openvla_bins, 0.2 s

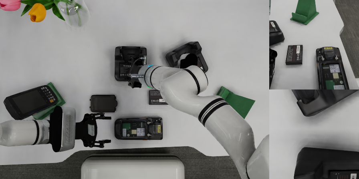R -14 -56 839, -36 -14 92, -2 99 14, 46. L -84 115 781, 71 8 70, 0 99 -10, 60. Camera 878, 0 -10 -99

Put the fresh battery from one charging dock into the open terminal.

127 128 128 129 128 128 0 128 128 128 128 128 128 255
